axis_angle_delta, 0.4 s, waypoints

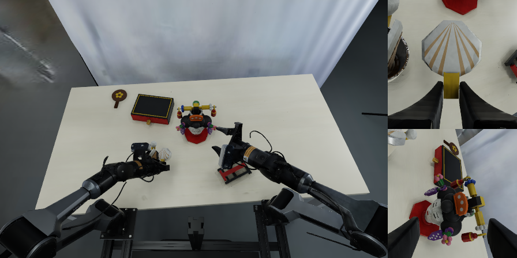R 216 -93 249, 68 61 -41, 64 -20 74, 66. L 178 122 135, 41 -50 -76, -25 -87 43, 14. Camera -161 4 934, 53 -2 -85, -5 -100 -1

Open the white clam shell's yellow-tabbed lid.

right position: 3.2 -4.2 1.7; rotation: 0.32 -0.66 -0.68 13.9; gripper: 7.0
left position: 4.6 3.6 4.4; rotation: -0.05 -0.74 0.67 14.3; gripper: 0.0
